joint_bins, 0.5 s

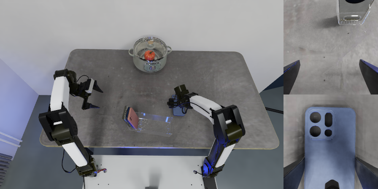R joints 19 105 64 -28 8 22, 381 -191 16, 33 -1 -94, -4 -100 0, 71. L joints 14 106 94 -86 39 115, 337 277 164, 2 -65 -76, -99 9 -10, 87. Camera -89 50 925, 52 0 -86, 0 -100 1

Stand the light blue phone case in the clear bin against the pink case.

132 102 123 134 109 96 88 107 123 132 136 130 101 254
